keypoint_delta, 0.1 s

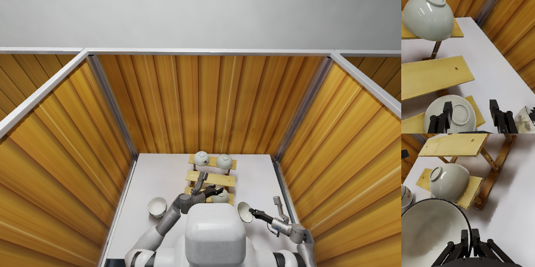R 299 1080 414, -70 39 60, 69 60 41, 6. L 106 998 512, 70 44 57, 72 -46 -52, 53. Camera 1219, 0 72 69, 100 0 0

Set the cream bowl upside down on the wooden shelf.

R453496525498447516482447509 L462491495510448504524486495
